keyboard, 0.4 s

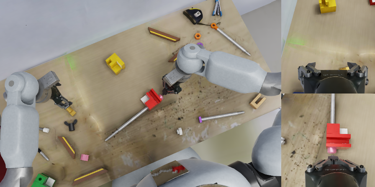R 100 1210 267, -26 94 -21, -64 0 77, 0. L -308 1150 255, 21 96 17, 56 2 -83, 92. Camera 1239, 0 98 22, 100 0 0

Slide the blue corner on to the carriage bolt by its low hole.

L> a46 r1 w4 k2 e1 j3
